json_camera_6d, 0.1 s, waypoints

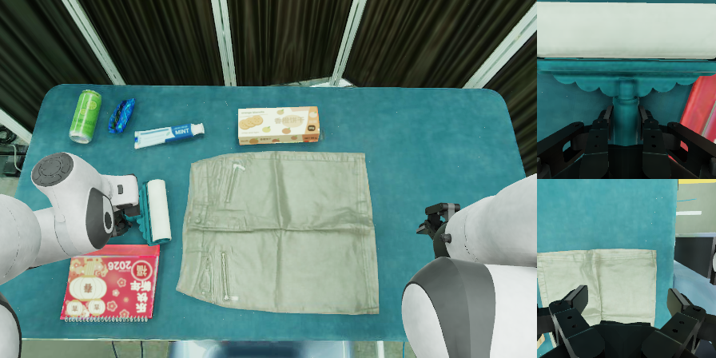R 255 131 556, 0 35 94, -7 94 -35, 85. L -368 100 885, -1 36 93, 22 91 -35, 26. Camera 885, 1 -36 -93
{"right": {"position": [0.255, 0.131, 0.556], "rotation": [0.997, 0.068, -0.029, -0.074, 0.935, -0.346], "gripper": 0.085}, "left": {"position": [-0.368, 0.100, 0.885], "rotation": [0.976, -0.201, 0.088, 0.220, 0.912, -0.347], "gripper": 0.026}}

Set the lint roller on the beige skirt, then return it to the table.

{"right": {"position": [0.255, 0.131, 0.556], "rotation": [0.997, 0.068, -0.029, -0.074, 0.935, -0.346], "gripper": 0.085}, "left": {"position": [-0.356, 0.090, 0.844], "rotation": [0.976, -0.203, 0.086, 0.220, 0.909, -0.354], "gripper": 0.000}}
